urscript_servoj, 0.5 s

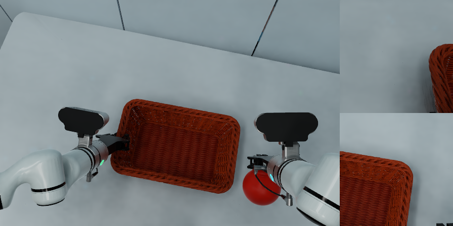R joints 47 78 -129 -111 51 82 59, 358 -172 190, 33 7 -94, 18 -98 -1, 5. L joints -26 -90 143 97 -16 -51 -76, 374 167 72, 50 -16 -85, -3 -99 17, 19. Camera 160 -5 951, 33 7 -94, 20 -98 0
servoj([0.8259, 1.3623, -2.2526, -1.9368, 0.8822, 1.4228, 1.0362]) # right
rq_move(233) # right
servoj([-0.4599, -1.5676, 2.4886, 1.7007, -0.2787, -0.8936, -1.3189]) # left
rq_move(177) # left

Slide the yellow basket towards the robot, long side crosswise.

servoj([0.9534, 1.5148, -2.2923, -1.8417, 0.7892, 1.4594, 1.1264]) # right
rq_move(255) # right
servoj([-0.4621, -1.5647, 2.4915, 1.7000, -0.2862, -0.8873, -1.3136]) # left
rq_move(59) # left
